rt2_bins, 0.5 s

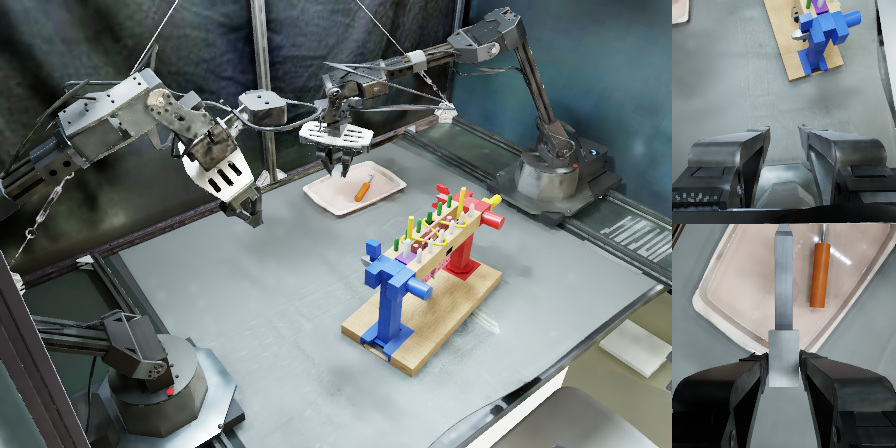R 261 -72 97, 13 -19 -97, -83 -55 0, 20. L -13 295 304, -4 -46 -89, -100 10 -1, 23. Camera -573 586 755, 63 -49 -60, -62 -79 0

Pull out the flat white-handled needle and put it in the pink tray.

0 137 119 102 128 130 119 255 128 128 128 128 128 128 161
